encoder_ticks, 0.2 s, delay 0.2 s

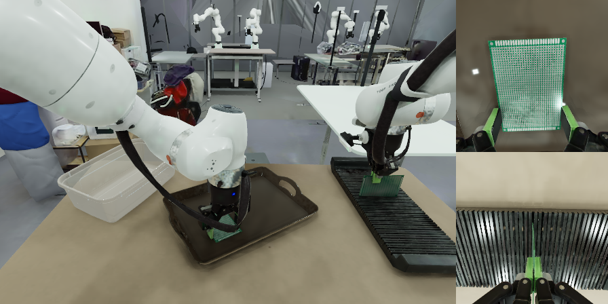R joints 23 14 -23 -115 1 127 -91, 589 -423 88, 0 -8 -100, 100 0 0, 3. L joints -29 18 -10 -119 7 135 -74, 450 33 6, 0 0 -100, 52 -86 0, 79. Camera -51 24 515, 88 1 -47, 1 -100 1
2311,2202,1787,740,2061,3494,1015,3,1718,2248,1936,699,2122,3587,1204,79

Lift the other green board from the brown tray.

2284,2205,1794,734,2122,3502,959,0,1721,2249,1935,696,2118,3589,1209,52
